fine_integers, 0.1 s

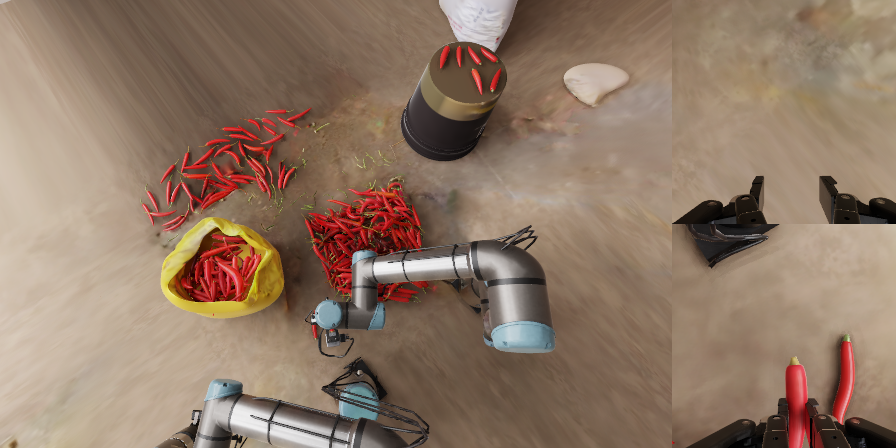R 252 216 73, 0 0 -100, 50 86 0, 16. L 220 689 217, 0 0 -100, -76 65 0, 49. Camera 200 232 1328, 24 -19 -95, -61 -79 0
25236,21646,7286,8178,30302,20,1647,21991,68912,21679,-13188,28468,4,4937

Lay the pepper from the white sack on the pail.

29814,20455,8586,7983,30353,18,1657,21983,68916,21685,-13183,28473,0,4954
